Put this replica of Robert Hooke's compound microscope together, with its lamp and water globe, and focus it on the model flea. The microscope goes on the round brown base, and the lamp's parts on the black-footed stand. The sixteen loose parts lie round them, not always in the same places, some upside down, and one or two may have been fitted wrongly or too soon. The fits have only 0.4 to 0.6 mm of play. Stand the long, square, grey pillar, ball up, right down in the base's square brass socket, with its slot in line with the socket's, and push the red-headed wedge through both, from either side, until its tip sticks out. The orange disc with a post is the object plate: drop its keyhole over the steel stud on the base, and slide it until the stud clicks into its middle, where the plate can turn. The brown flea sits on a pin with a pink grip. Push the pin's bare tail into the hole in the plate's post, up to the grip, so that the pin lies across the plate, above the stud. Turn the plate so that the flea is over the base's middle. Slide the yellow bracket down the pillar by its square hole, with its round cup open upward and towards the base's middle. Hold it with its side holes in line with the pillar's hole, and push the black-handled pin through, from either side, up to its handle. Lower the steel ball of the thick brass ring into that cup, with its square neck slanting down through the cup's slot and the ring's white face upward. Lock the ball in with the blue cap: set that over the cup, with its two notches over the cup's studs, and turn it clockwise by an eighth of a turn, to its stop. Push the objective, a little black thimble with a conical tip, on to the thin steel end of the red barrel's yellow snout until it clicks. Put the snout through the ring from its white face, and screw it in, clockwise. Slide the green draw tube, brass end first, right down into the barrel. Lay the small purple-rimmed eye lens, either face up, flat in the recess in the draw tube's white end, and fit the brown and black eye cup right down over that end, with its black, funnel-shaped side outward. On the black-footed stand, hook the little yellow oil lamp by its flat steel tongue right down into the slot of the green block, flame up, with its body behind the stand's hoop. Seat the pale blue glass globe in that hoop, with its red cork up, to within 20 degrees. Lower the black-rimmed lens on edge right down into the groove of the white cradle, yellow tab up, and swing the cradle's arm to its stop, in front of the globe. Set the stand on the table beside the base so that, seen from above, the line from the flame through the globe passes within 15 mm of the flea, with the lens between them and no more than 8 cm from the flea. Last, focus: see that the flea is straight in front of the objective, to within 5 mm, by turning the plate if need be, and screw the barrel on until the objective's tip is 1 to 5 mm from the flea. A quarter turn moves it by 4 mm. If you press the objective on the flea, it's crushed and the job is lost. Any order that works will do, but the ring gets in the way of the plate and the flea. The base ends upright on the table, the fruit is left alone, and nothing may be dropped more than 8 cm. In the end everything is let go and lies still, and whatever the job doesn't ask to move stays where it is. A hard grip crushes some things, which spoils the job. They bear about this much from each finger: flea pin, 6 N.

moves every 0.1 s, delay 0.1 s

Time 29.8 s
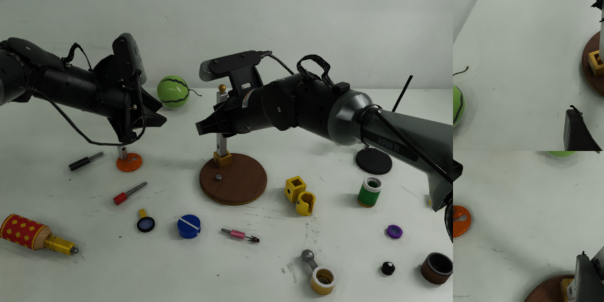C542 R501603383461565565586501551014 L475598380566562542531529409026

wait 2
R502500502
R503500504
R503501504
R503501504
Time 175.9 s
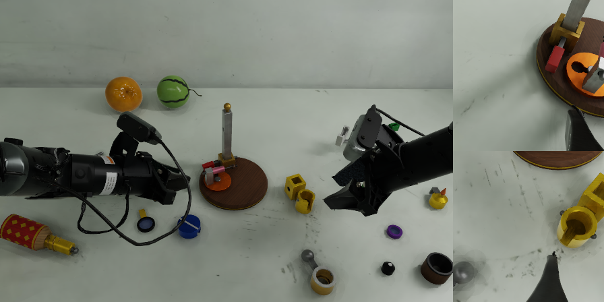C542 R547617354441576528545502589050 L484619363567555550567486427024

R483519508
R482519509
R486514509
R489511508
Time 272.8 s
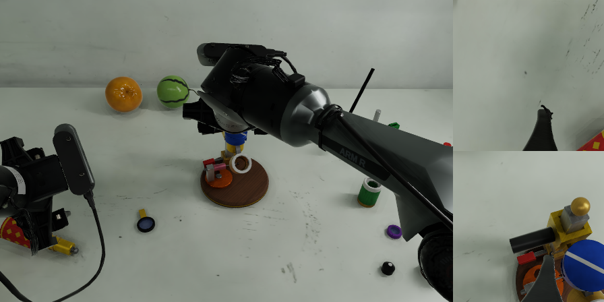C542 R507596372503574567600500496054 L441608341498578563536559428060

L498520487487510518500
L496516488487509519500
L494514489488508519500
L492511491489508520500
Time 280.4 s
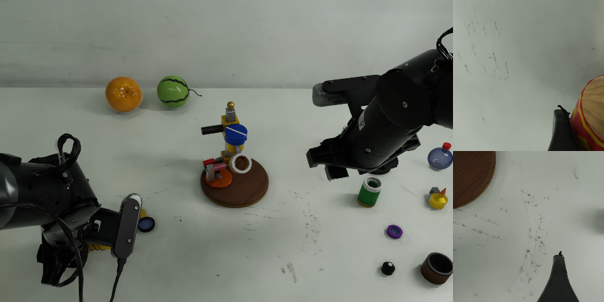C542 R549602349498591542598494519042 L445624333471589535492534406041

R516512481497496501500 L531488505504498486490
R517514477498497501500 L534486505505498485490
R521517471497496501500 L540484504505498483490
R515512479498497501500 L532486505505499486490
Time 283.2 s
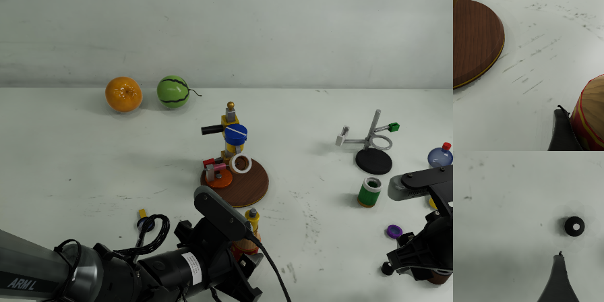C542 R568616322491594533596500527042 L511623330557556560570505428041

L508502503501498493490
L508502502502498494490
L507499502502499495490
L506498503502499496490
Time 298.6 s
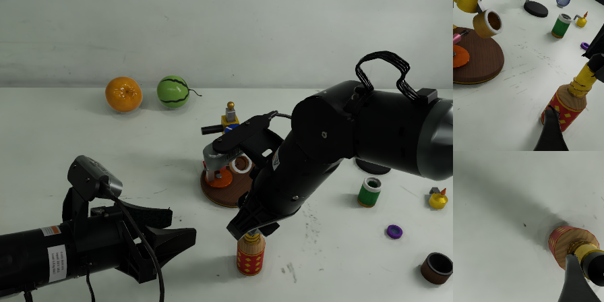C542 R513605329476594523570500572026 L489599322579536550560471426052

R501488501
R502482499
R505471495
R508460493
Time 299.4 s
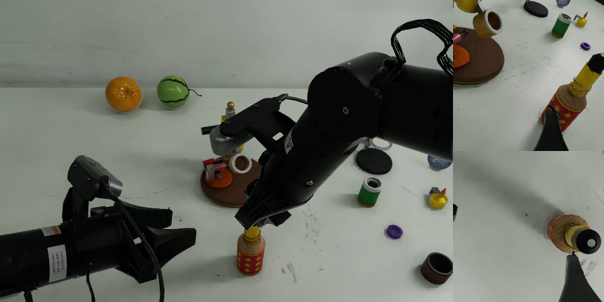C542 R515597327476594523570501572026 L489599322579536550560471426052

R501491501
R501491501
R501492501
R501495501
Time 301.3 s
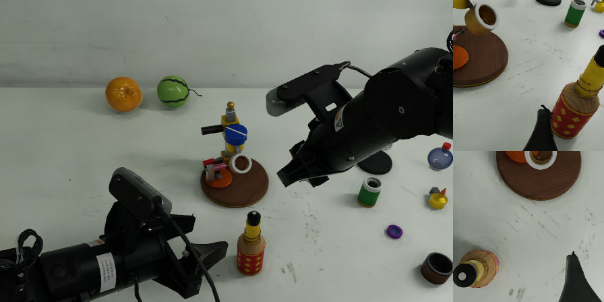C542 R532592344481585549583488554026 L498605323570542557567486427060

R534491529516508501500 L517523494504495512500
R533491526516507501500 L515520495503496511500
R534489524517506502500 L510512497502497507500
R535487523517505503500 L505504499501499504500
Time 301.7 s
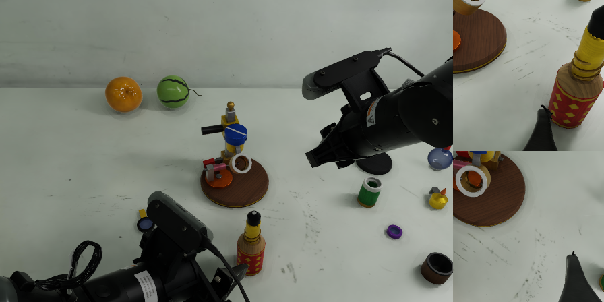C542 R544589354486574565589481541026 L504613321560550562572499431060

R532487520516504503500 L502500500
R533485516518502504500 L502499499
R535484513519501504500 L502499498
R528487509516500504500 L502499498
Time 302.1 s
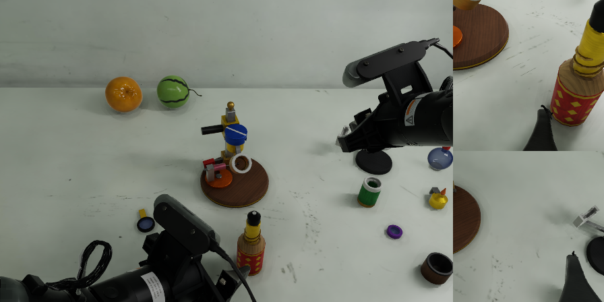C542 R555585359487563577592478534026 L504614321559551563573500431060

R525486501517496506500 L502498499
R524486496518494507500 L502499499
R517490494513493506500
R507495482510488509500
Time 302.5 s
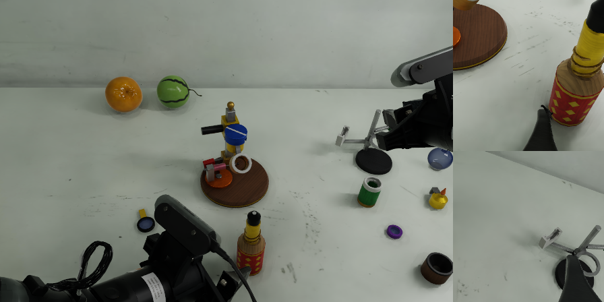C542 R565581360484546587593478529026 L504614321560551562572500431060

R502500470508484511500
R496505462505483513500
R491506462502484512500
R488507465500485510500
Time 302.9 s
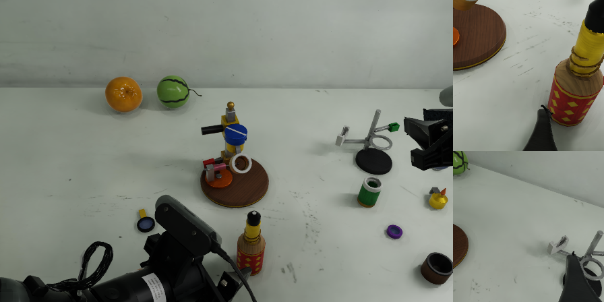C542 R568580352467536587591486540026 L504614321560551562572500431060

R490506474500489508500
R490506478499491507500
R491506481498493506500
R492506483498493505500
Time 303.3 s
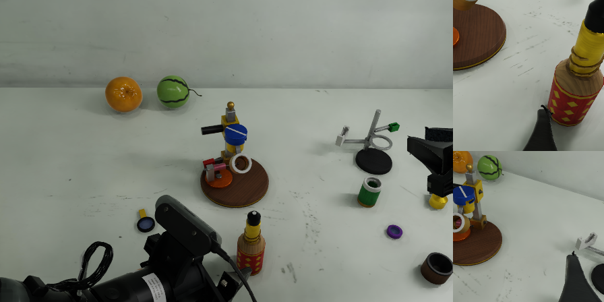C542 R566581343455532583587494550026 L504614320560551562572500431060

R492506485498494504500
R492505486498495504500
R493505487498495503500
R494505487498495503500
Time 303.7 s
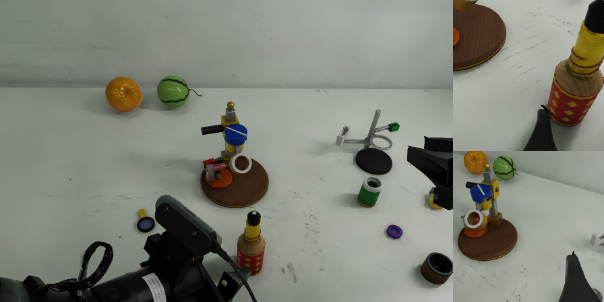C542 R565581340451532581585497553026 L504614321560551562572500431060

R494506487498495503500
R494505490499496503500
R495504493499497502500
R496503495
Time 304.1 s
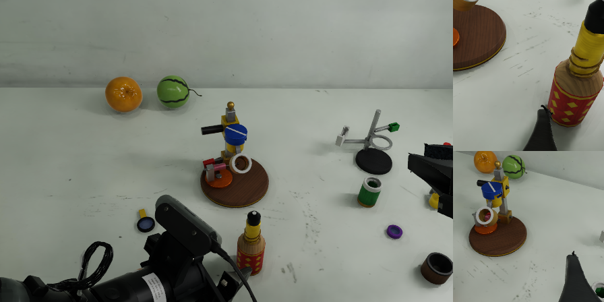C542 R564582338448531579583500555026 L504614321560551562572500431060

R496503496
R496503496
R496503496
R497503497
R498502498
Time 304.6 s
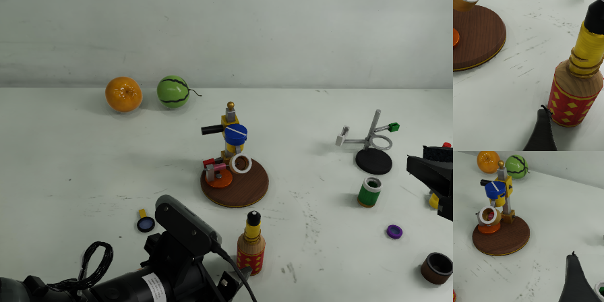C542 R564582337447531579583500556026 L504614321560550562572500431060

R499501499
hold
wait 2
L505504506500499499500
L511508512
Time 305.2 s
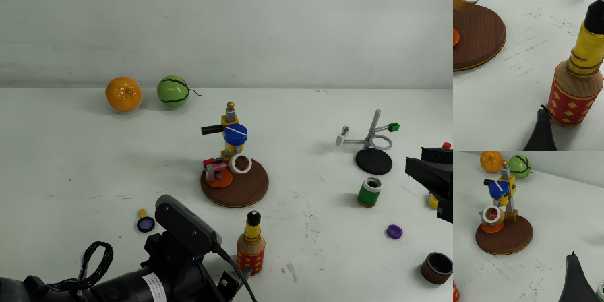C542 R563582337446531578582501557026 L504614321560550562572500431060

L515512516
L515513517
L511510513
L509509511
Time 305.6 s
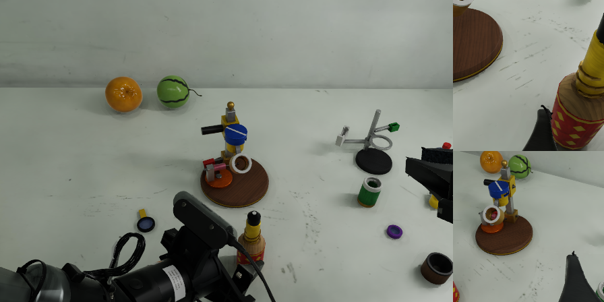C542 R563582337446531578582501557026 L509617325560550562572500430060

L507507509
L506507508
L505506507
L503505506
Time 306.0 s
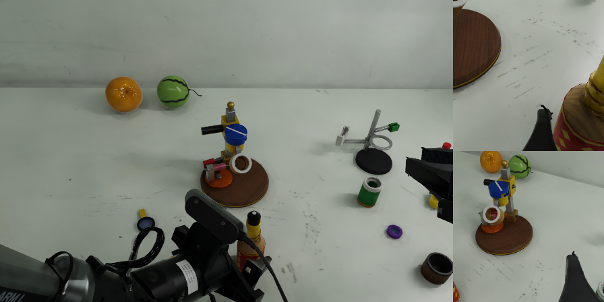C542 R563582337446531578582501557026 L512620328560550562572500430060

L503505506
L504505506
L504505506
L502504504
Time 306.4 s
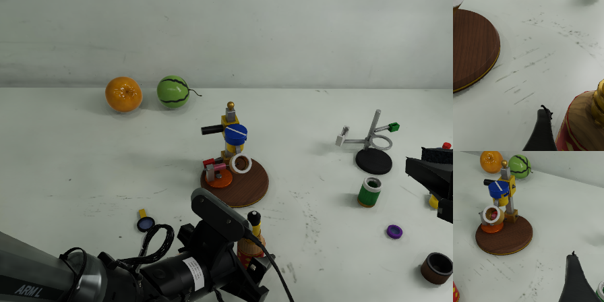C542 R563582337446531578582501557026 L514621330560550562572500430060

L500503502
L499502501
hold
hold
L499501501500499500460
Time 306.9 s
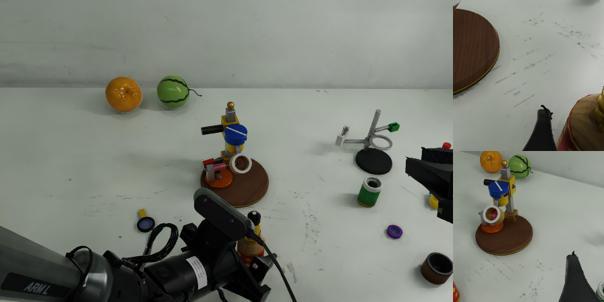C542 R563582337446531578582501557026 L514621331560550562572500431060

L499501501500499500460
L499500500500499500460
L500500500500499500461
L500500500500500500461
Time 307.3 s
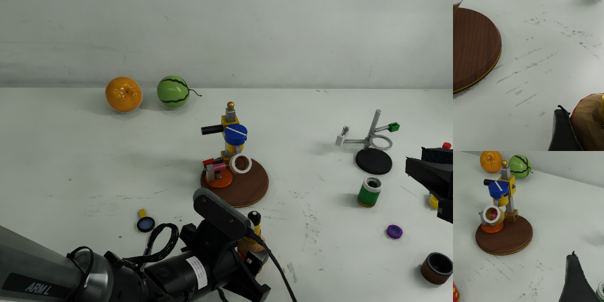C542 R563582337446531578582501557026 L514622331560550563573500431040

L500500500500500500461
hold
hold
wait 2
R492487499504500500529 L500493500
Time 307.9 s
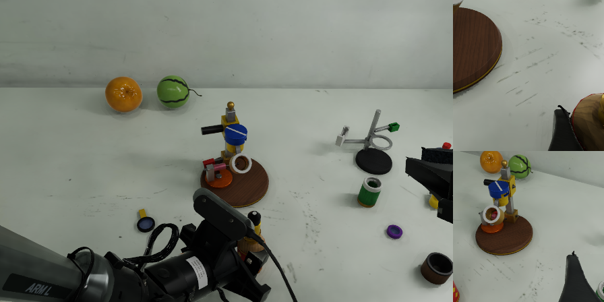C542 R563582337446531578582501557026 L514622331559550563573500431040

R485474499508500499529 L499486501
R485472499508501498516 L499485501500499500490
R484468497509501499513 L496482503499496499490
R482463496510502499512 L493482506497494498490
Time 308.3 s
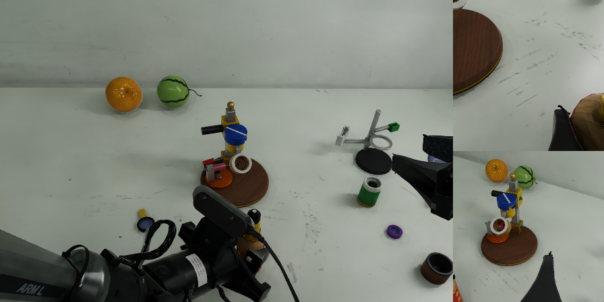C542 R559577336445528579582497557057 L513620331559551563573500432040

R479457495512502500507 L490482507495493497490
R477457490512501500500 L488485507493491496490
R476460485511501501500 L485487508492488496490
R475463482509501502500 L483489509491486495490
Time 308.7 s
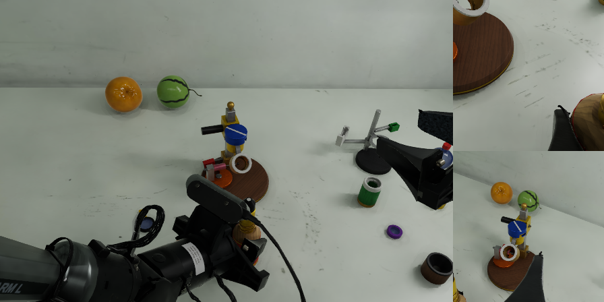C542 R552567333445520581582491557066 L511617332556553564577495437040

R476468477507500503500 L483490508490486495490
R477472473505499503500 L483490506489487494490
R478475470503499504500 L484490505489488494490
R479482466500497504500 L486490503489488493490
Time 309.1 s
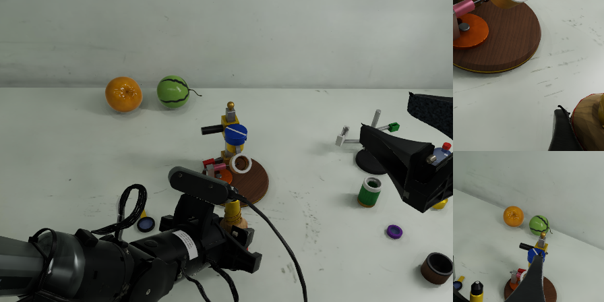C542 R543557325443512581581488558066 L506615334549558565585485449040

R481488463498496504500 L487490502489488492490
R482491462496495504500 L488490501489488492490
R484495460495493504500 L489489500489488492490
R486498458493492503500 L490488498489489491490
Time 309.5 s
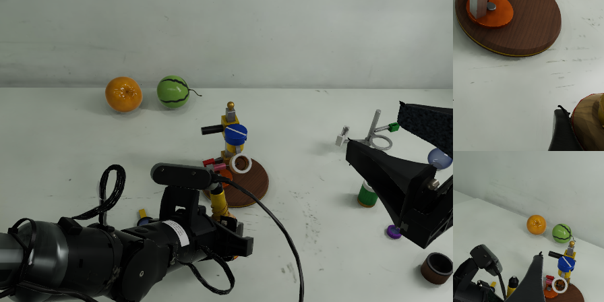C542 R535552313438510578577492563066 L503614334545563564589474463040

R487501457493491503500 L491488497489490491490
R485507460491489502500 L492487495488490490490
R481512462491487501500 L493487494487489489490
R485511472492490501500 L495488495489491491490
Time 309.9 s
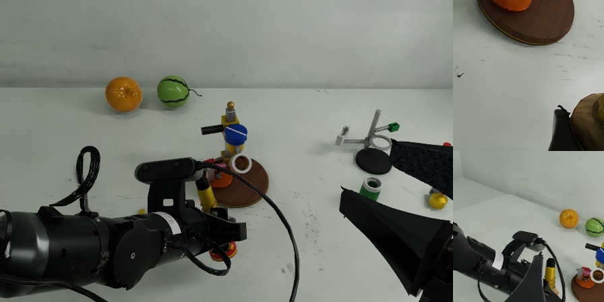C542 R530553299429513569570498572066 L500612332543567561590463477040

R484515490494494501500 L497486493488491489490
R481519504496497501500 L498484491486490487490
R485515506 L500480488484490485490
R491507503 L502479486483490483490
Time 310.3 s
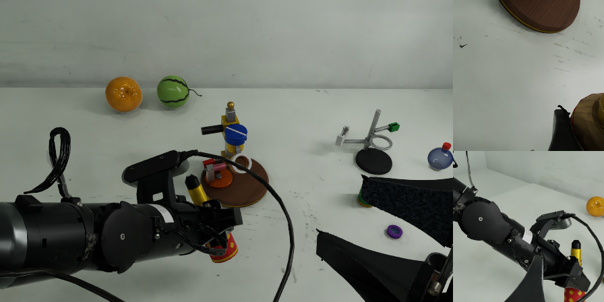C542 R525558295424517562564504577066 L499609330544570556587451493040

R496499501 L505476484483491482490
R498498500 L507475483483493482490
R498498500 L509471482484494481490
R498498499 L510469481484495480490
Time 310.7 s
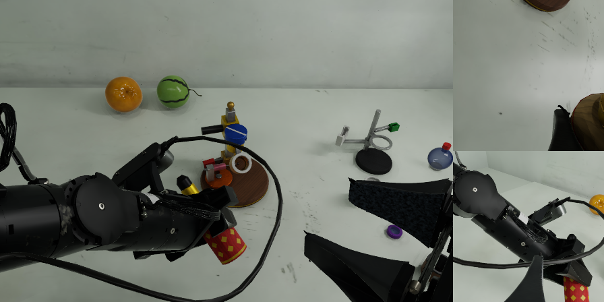C542 R524559296424517562564504577066 L501604325551571548576436512040

R498499499 L512466479484496480490
R498499498 L514464479484497479490
R498499499 L515460478484498478490
L515457477485499478490
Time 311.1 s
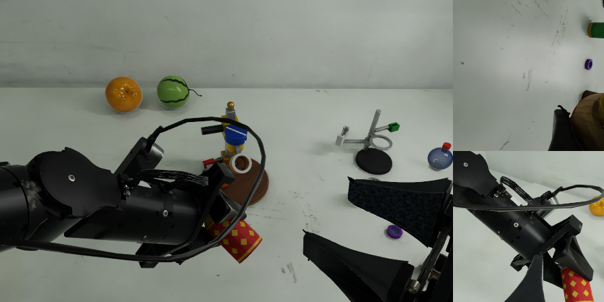C542 R523559296423517562564504577066 L505594319565566539558425531040

L515454476486501478490
L515453476487502478490
L511463481491502483490
L510464482492503484490
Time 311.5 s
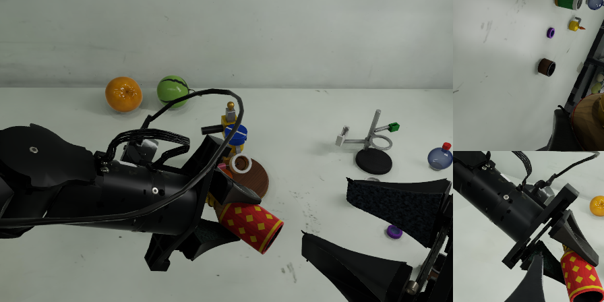C542 R523559296424517562564504577066 L509582314577555532541419542040

L508465483493503486490
L508464483493503486490
L506469485495503488490
L505473486496503489490
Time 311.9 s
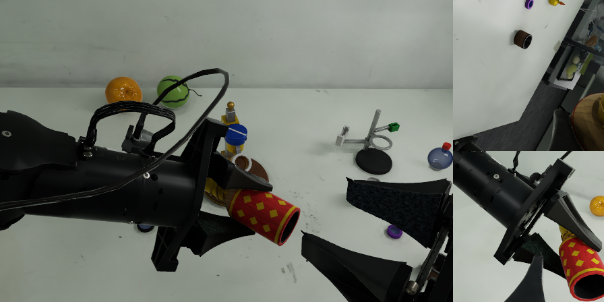C542 R523559296424517562564504577066 L511574310584548527531418548040

L504476487497503491490
L503478488498504492490
L502479489498504493490
L502480490498503493490
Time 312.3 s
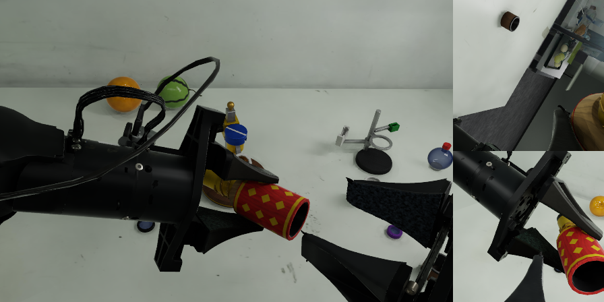C542 R523559296424517562564504577066 L512570309586543525527417550040

L502480490498503493490
L502481490499503493490
L502481490499503493490
L502484491500503495490
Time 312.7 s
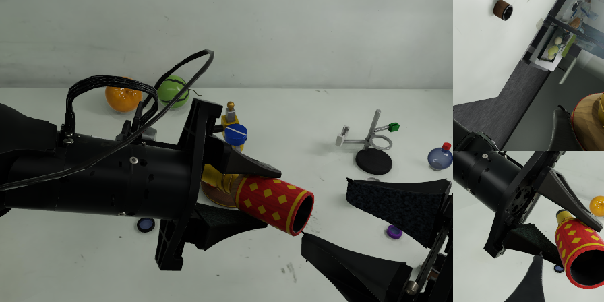C542 R523559296424517562564504577066 L513567307588540524524418551040

L501487492500503496490
L501489493500503497490
L501489493500502497490
L501489494500502497490
